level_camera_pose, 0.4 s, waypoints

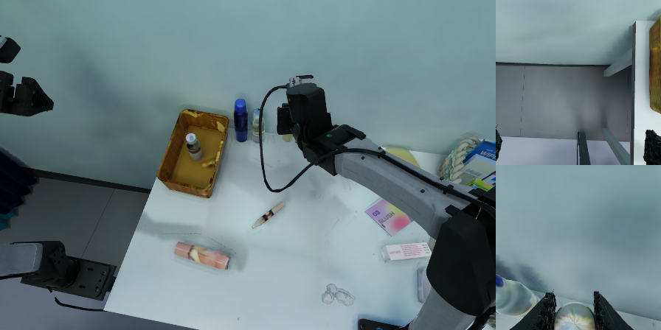R 115 517 464, -6 50 87, 100 -1 7, 27. L -439 387 366, 8 87 48, 99 -1 -16, 94. Camera 710, 0 87 50, 100 0 0
R529629366494550587600499507027 L390597341508587548599499484094

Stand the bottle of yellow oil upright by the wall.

R533637371491547588599499510000
